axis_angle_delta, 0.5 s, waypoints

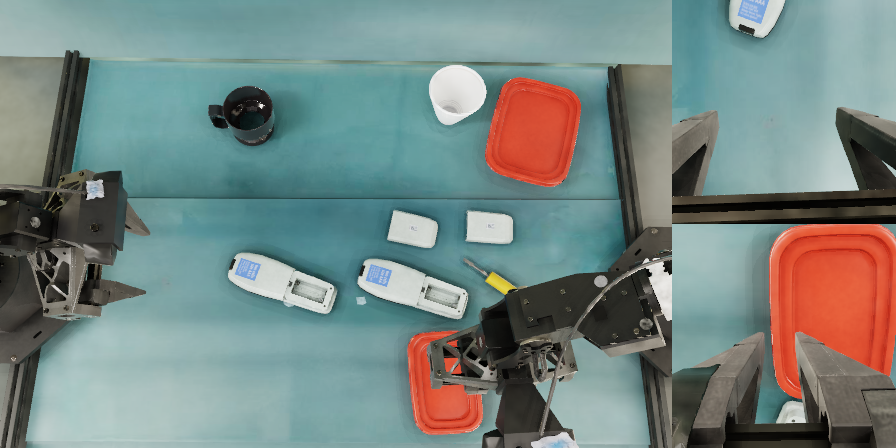R -113 -172 89, -22 -3 -97, -7 100 -2, 17. L 10 240 157, 2 -46 -89, -100 -4 0, 66. Camera -144 7 835, 29 1 -96, 2 -100 0

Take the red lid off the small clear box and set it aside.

right position: -0.5 0.5 0.1; rotation: 0.95 -0.04 0.31 0.1; gripper: 1.8
left position: 0.0 0.1 0.1; rotation: 0.95 -0.25 0.16 0.3; gripper: 6.7
